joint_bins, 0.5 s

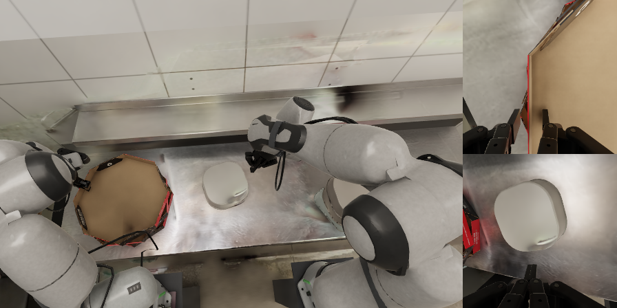R joints 13 4 5 -142 36 137 -10, 408 -103 243, -17 37 -91, -6 -93 -36, 1. L joints 23 31 9 -129 -15 157 64, 441 594 103, -1 -4 -100, -35 -94 4, 30. Camera 28 1 1213, 42 -3 -91, -8 -100 -1

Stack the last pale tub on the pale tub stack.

128 128 128 128 128 128 128 0 128 128 128 128 128 128 128 87
